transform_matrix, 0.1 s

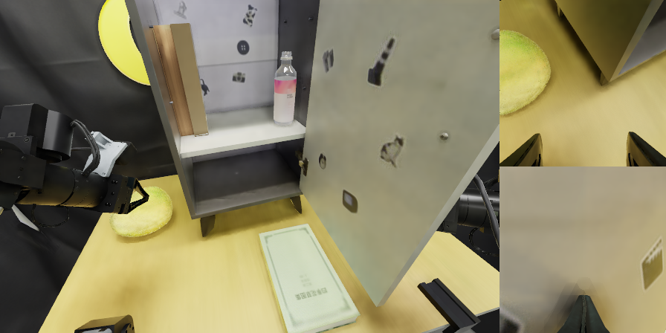R 221 -172 323, 36 91 -19, 78 -41 -47, 0. L 214 323 298, 68 -7 -73, -11 -99 0, 56. Camera -77 15 581, 82 13 -56, 13 -99 -5
right matrix: 0.506 0.782 0.364 0.221 -0.020 -0.411 0.911 -0.172 0.862 -0.468 -0.192 0.323; gripper: 0.000
left matrix: 0.729 -0.113 0.676 0.214 -0.086 -0.994 -0.075 0.323 0.680 -0.004 -0.734 0.298; gripper: 0.056

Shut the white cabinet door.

right matrix: 0.527 0.743 0.413 0.216 -0.071 -0.446 0.892 -0.143 0.847 -0.500 -0.182 0.325
left matrix: 0.730 -0.138 0.669 0.213 -0.102 -0.990 -0.093 0.319 0.676 0.000 -0.737 0.302
